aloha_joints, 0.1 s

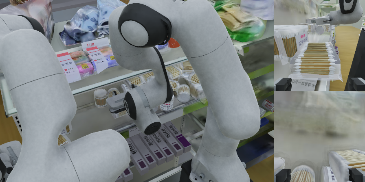R joints 52 32 -22 -151 -143 101 -131, 465 -124 85, 99 -10 -10, -9 -99 10, 78. L joints 2 40 30 -138 -76 94 -136, 346 295 21, 19 -89 -41, -98 -21 0, 77. Camera -329 265 805, 67 -38 -64, -50 -87 0
[0.040, 0.705, 0.530, -2.404, -1.330, 1.639, -2.376, 0.99, 0.907, 0.562, -0.378, -2.644, -2.489, 1.770, -2.282, 1.00]

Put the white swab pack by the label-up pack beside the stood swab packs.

[0.040, 0.705, 0.530, -2.405, -1.330, 1.640, -2.376, 1.00, 0.922, 0.532, -0.378, -2.684, -2.475, 1.750, -2.284, 1.00]
